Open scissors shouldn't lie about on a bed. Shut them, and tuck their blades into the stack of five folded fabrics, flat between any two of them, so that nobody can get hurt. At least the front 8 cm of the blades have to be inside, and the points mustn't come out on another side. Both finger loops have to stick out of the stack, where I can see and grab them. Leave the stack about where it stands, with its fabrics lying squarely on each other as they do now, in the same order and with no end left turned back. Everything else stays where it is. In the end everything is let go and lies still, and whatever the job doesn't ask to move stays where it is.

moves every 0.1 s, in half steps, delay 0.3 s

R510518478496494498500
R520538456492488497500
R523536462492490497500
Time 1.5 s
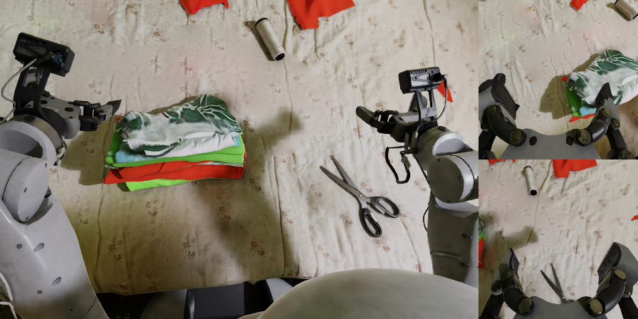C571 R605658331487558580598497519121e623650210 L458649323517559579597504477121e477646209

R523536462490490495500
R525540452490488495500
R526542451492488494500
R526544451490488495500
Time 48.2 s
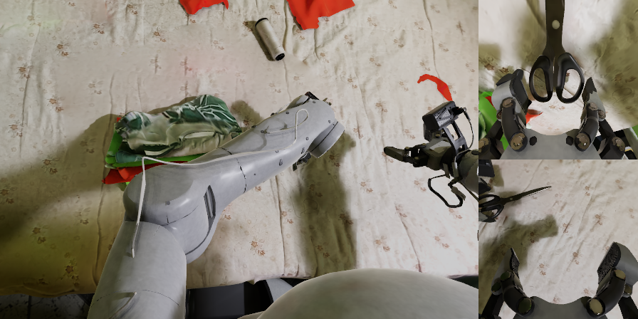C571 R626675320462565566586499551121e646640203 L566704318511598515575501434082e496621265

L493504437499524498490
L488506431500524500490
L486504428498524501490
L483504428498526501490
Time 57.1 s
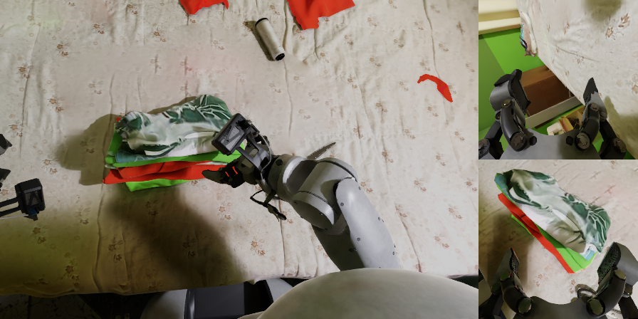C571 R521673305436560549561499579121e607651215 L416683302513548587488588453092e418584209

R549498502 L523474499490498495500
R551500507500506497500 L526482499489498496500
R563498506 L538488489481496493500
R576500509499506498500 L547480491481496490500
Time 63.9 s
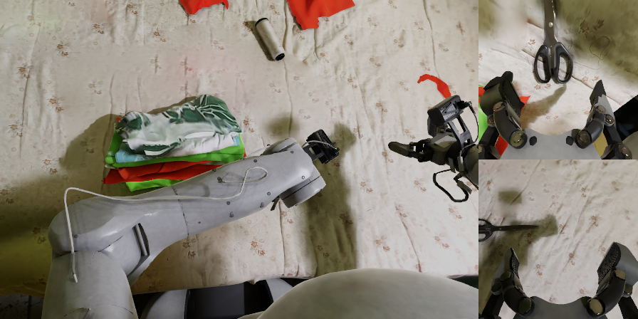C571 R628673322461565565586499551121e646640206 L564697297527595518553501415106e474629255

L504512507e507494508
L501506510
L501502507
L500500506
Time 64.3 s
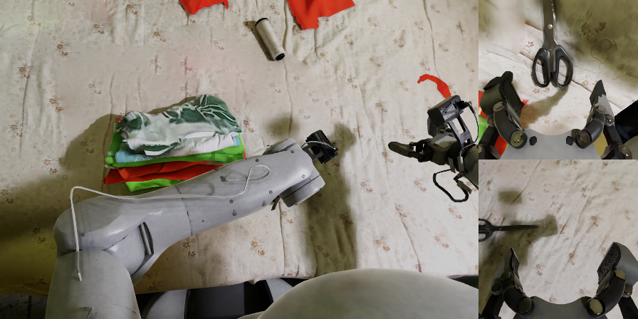C571 R628673322461565565586499551121e646640206 L565700297527595518554500416106e475629255

L500498506
L498498504
L498498504
L500498503
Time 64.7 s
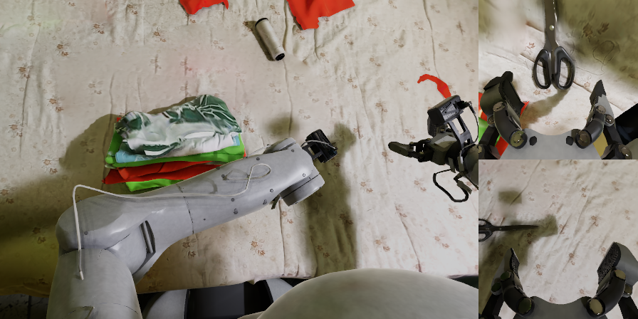C571 R628673322461565565586499551121e646640206 L565700298527595518554501416106e476629256

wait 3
L497518500495498507500
L494534500490498513500
L496526498492500512500
L497520500494500508500
L496524498494498508500
L496524498494498508500
L497518497494500508500
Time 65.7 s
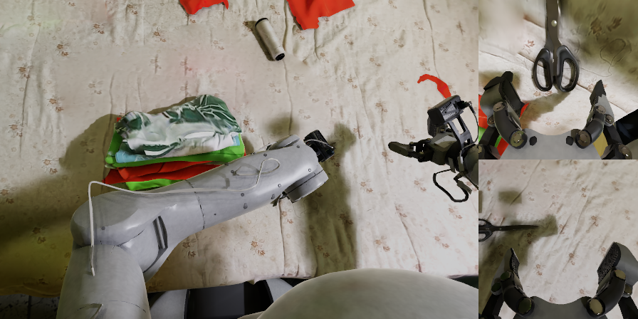C571 R628673322461565565586499551121e646640206 L564705299520597514555501416106e481629257

L499516498497500505500
L500516497
L500516497498500501500
L499512496
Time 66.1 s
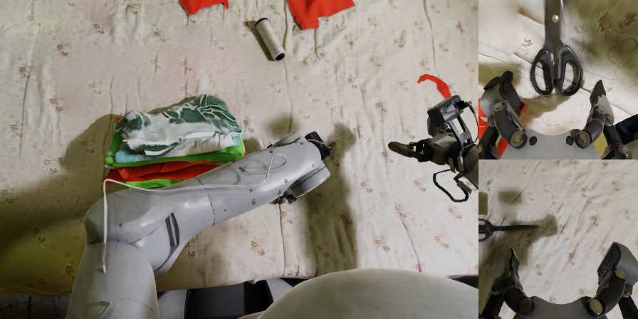C571 R628673322461565565586499551121e646640206 L564709299515598511555501417106e484629258

L500510494
L500510494
L500508494e504496505
L502504496e502494506
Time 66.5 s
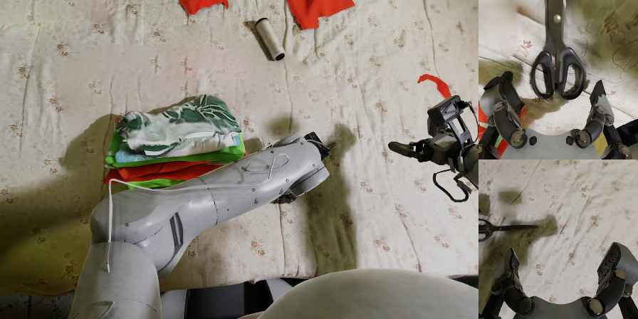C571 R628673322461565565586499551121e646640206 L563711299514598511555501417106e486629258

hold
hold
hold
hold
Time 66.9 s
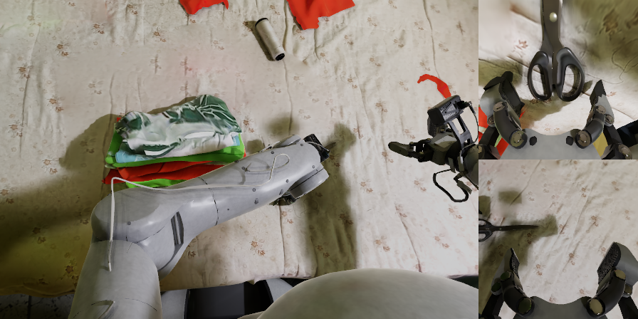C571 R628673322461565565586499551121e646640206 L564712299514598510555501416106e486628258

L500502497498500501460
L500502497498500501460
L500500500500500500460
L500504494499500498460
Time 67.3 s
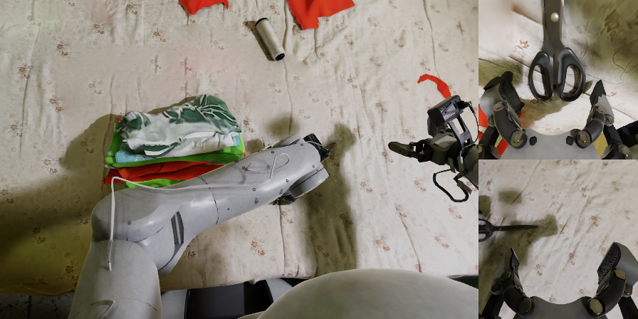C571 R628673322461565565586499551121e646640206 L563712299514599510555501417100e486628258

L500504494497500500460
L500502494498500501460
L500504494
L499504496
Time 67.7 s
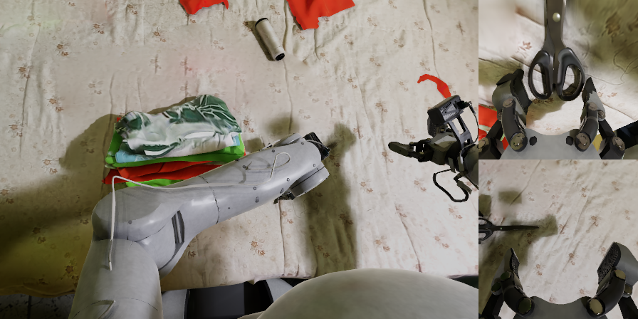C571 R628673322461565565586499551121e646640206 L564712299514598510555501417082e486628259

L499502496
L499504496
L499504496
L499502496
L499502496
L499502496
L499498493
L499492490
L498488489500504500490
L498486489
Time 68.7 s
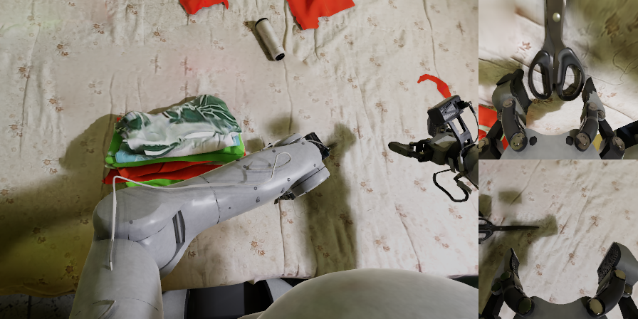C571 R628673322461565565586499551121e646640206 L564712299513599510555501417082e486628259

L496488483500508500490
L496488477501512502490
L491492471501514502490
L488494465503516500490
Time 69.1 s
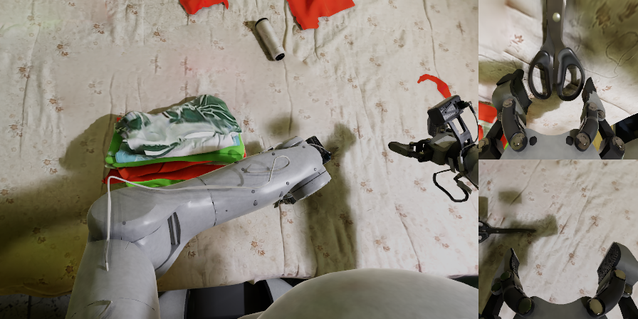C571 R628673322461565565586499551121e646640206 L563710296514599509553500415082e484628258

L477496461502516499490
L473498457500518500490
L462498459500520500490e452488499
L455498460500522500490e446484499
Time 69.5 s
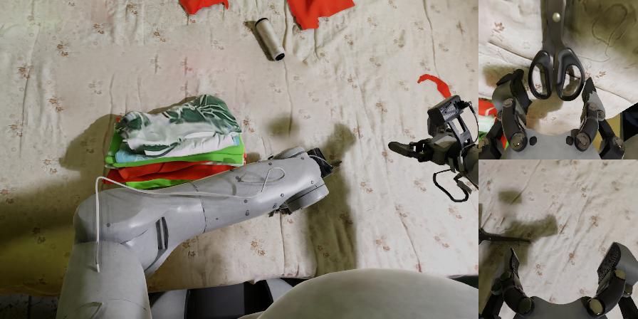C571 R628673322461565565586499551121e646640206 L561709289514599508544501410082e479628258

L443498467503520500490
L440496467503518500490
L463496482501512502490
L461496489502510499490
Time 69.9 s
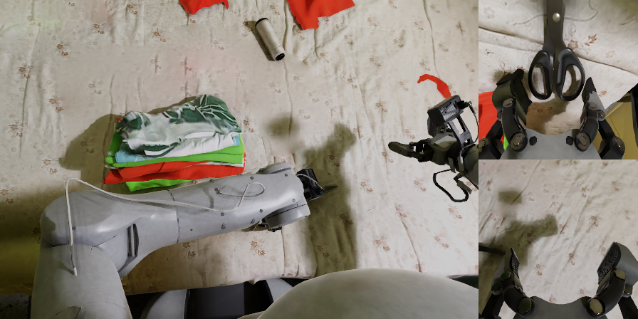C571 R628673322461565565586499551121e646640206 L553709280515599505531500405082e469627256

L446494486502512499490
L447498490501508502490
L452496496503506500490
L442494497502506499490
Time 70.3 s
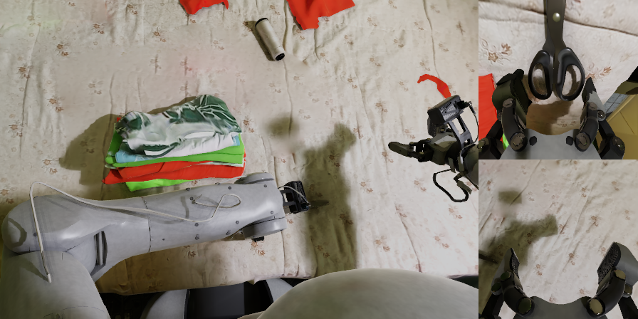C571 R628673322461565565586499551121e646640206 L543709274516599504521500402082e460624254

L441498498501504502490
L442498503503504500490
L436496502502506499490
L433496505
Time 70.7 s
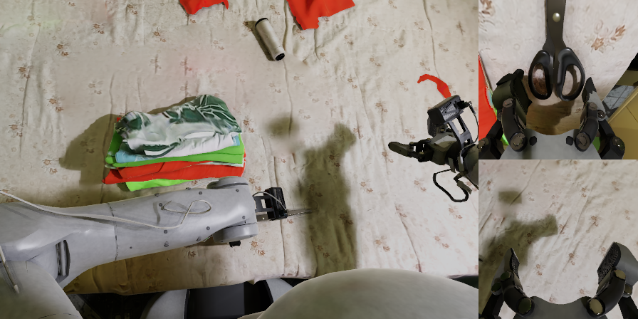C571 R628673322461565565586499551121e646640206 L532709272515599503517500401082e450620250

L437496504503504500490e459478467
L433496502503506500490e456476461
L436498499
L438496501502502499490
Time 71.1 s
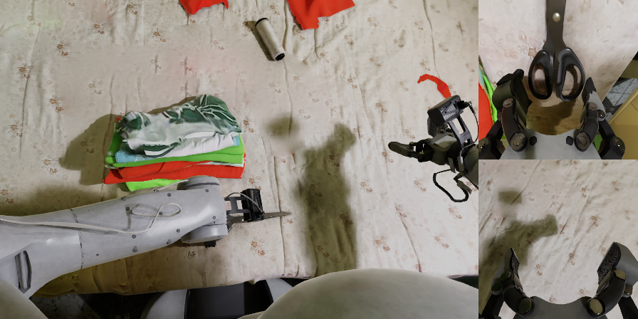C571 R628673322461565565586499551121e646640206 L519709271516599503513500401082e441615246

L436496499502504499490
L442498503
L453498504501504502490
L460496503
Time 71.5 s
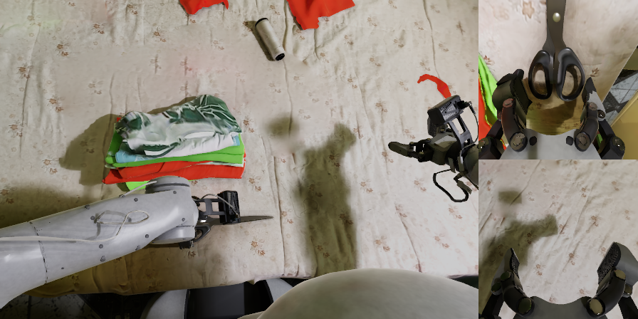C571 R628673322461565565586499551121e646640206 L506709271516599502510501401082e433610239

L461496504
L471496504
L478496505
L483496504
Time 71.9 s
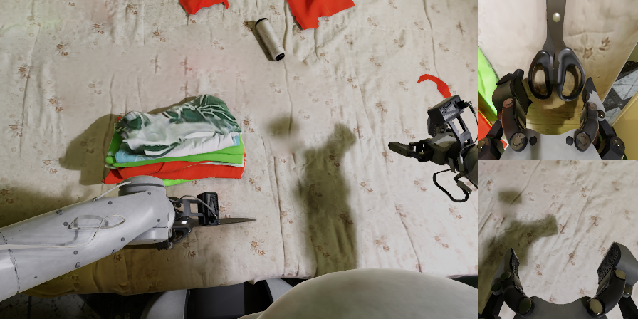C571 R628673322461565565586499551121e646640206 L496709270516599502508500400082e429605235

L484496506502502499490
L484496506
L485498507
L487498506
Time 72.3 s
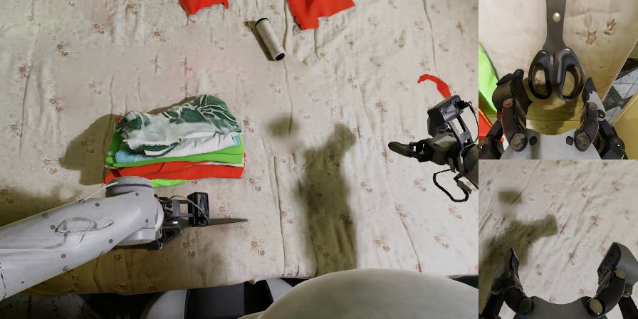C571 R628673322461565565586499551121e646640206 L492709270516599502508500400082e427603233

L487498506
L491498505
L495498507
L500496506
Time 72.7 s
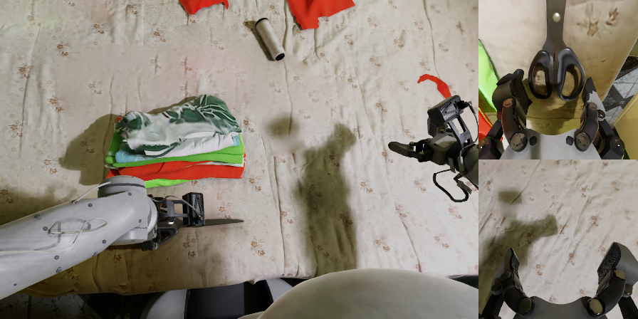C571 R628673322461565565586499551121e646640206 L489709270517599502508500400082e426601232

L500496506
L500496506
L500498506
L498498504
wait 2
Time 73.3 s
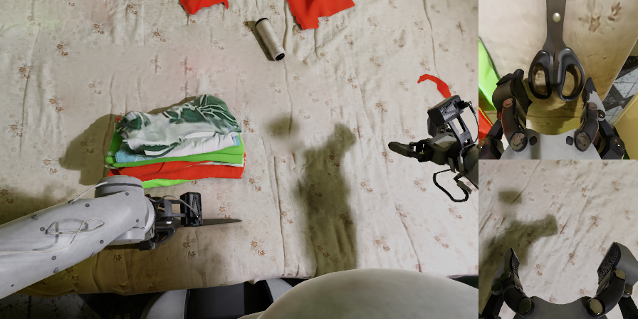C571 R628673322461565565586499551121e646640206 L488709270516599502508501400082e425601232

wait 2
L487498500507500502490
L473496499514500504490
L455496491518500506490
L447496487522502505490
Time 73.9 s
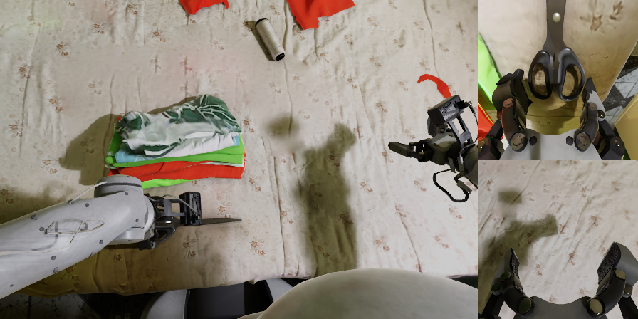C571 R628673322461565565586499551121e646640206 L488708271516599504507502400082e425600231

L436492489525502508490
L429490488528502511490
L454496487518502506490
L454496484515502505490
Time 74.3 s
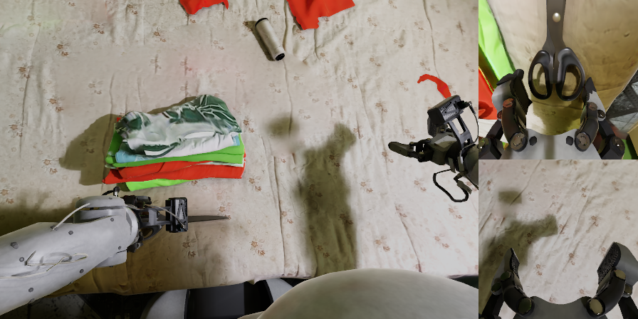C571 R628673322461565565586499551121e646640206 L479707272513597520506520402081e421595225

L441490496526504506490
L443494489519502507490
L443498486518502508490
L435492498528506508490
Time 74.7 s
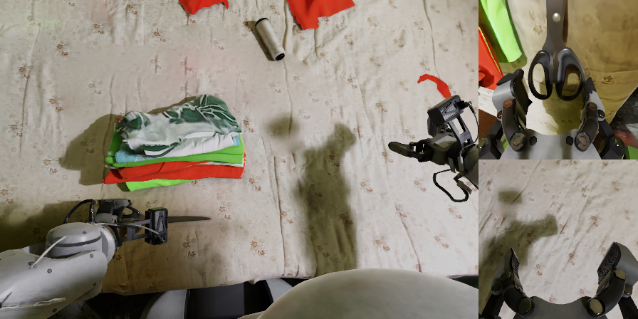C571 R628673322461565565586499551121e646640206 L468704272509592538502538407081e419588217

L438498490519504507490
L438500490518504506490
L435494498526506506490
L437500491518504508490
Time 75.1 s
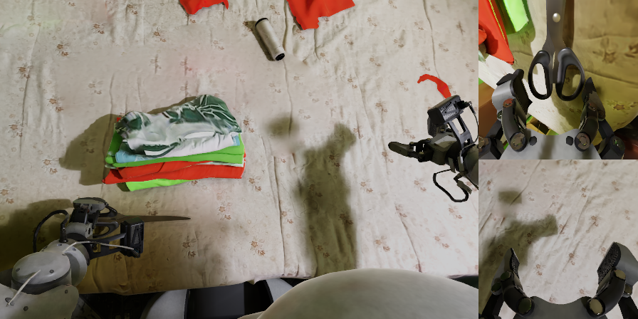C571 R628673322461565565586499551121e646640206 L456702272506584554497554416081e418583212

L440500491518506506490
L434492504528510505490
L438500495519506507490
L442504500518506506490
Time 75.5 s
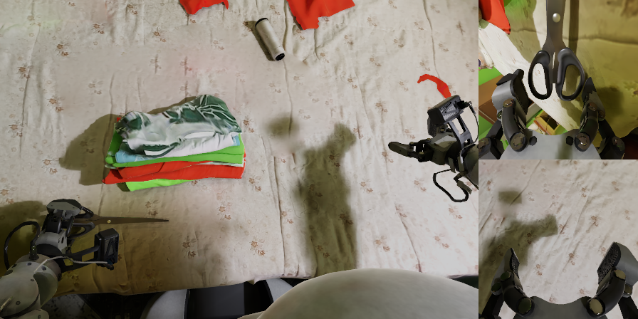C571 R628673322461565565586499551121e646640206 L445701273506574567492567427081e417581210

L438498514524512503490
L440502510518510506490
L441502514520508504490
L440500522524512500490
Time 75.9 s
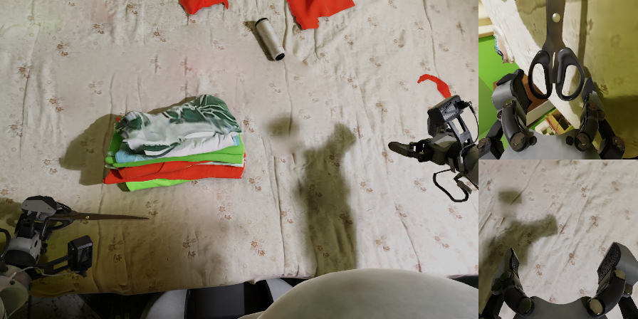C571 R628673322461565565586499551121e646640206 L433699275510560579486580441081e418583210

L439502518520510504490e510546499
L440502522520508504490e514554488
L440498531523510502490
L447500524517506504490
